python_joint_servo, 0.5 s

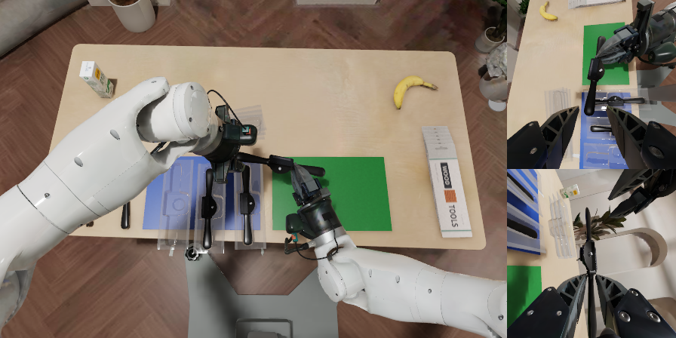R joints -10 -55 -46 -100 27 21 -62, 517 -45 147, 89 45 -4, 14 -19 97, 13. L joints -13 -55 20 -77 -45 33 -57, 520 86 215, 11 -34 -93, -99 -6 -9, 42. Camera 293 32 854, 29 3 -96, 7 -100 -1
right.servo_j([-0.176, -0.960, -0.795, -1.737, 0.478, 0.364, -1.087])
right.gripper.move(0.013)
left.servo_j([-0.224, -0.954, 0.345, -1.348, -0.783, 0.569, -0.999])
left.gripper.move(0.042)

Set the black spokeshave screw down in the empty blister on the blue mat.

right.servo_j([-0.124, -1.016, -0.860, -1.673, 0.361, 0.376, -1.073])
right.gripper.move(0.000)
left.servo_j([-0.225, -0.957, 0.345, -1.348, -0.783, 0.570, -1.000])
